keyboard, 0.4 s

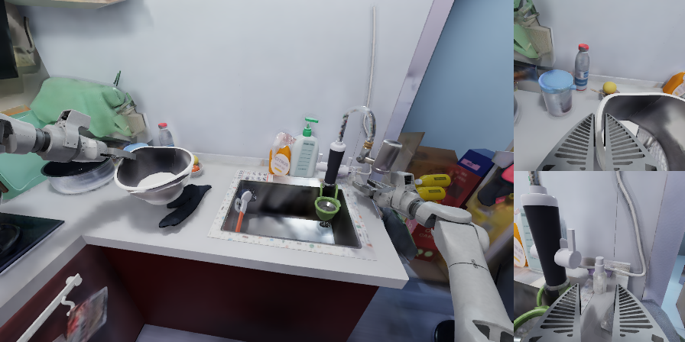R 443 499 696, -20 29 94, 98 1 21, 61. L -439 350 634, 29 59 76, 96 -18 -23, 16. Base. Camera 554, 1 54 84, 100 -1 0

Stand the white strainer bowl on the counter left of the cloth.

L> a94 f13 s8 k3 q7 j1 x16
